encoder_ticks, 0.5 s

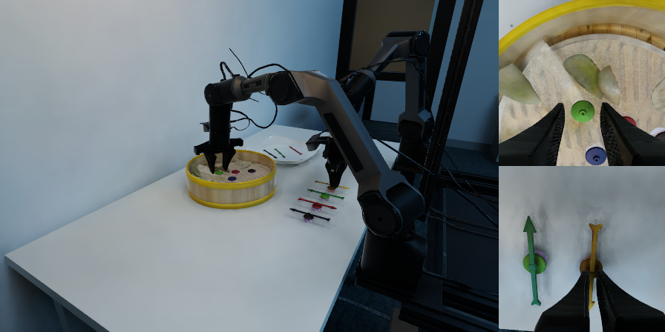R joints 60 109 -65 -2 50 56, 168 -4 30, 0 0 -100, 9 -100 0, 8. L joints -18 134 -116 -5 66 14, 480 119 55, 14 -8 -99, -51 -86 0, 34. Camera -8 784 399, 46 -80 -38, -87 -50 0
2728,3287,1309,2030,2623,2684,8,1845,3577,728,1987,2801,2203,34

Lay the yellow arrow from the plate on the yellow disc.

2728,3287,1310,2030,2622,2684,4,1846,3583,743,1986,2786,2209,33
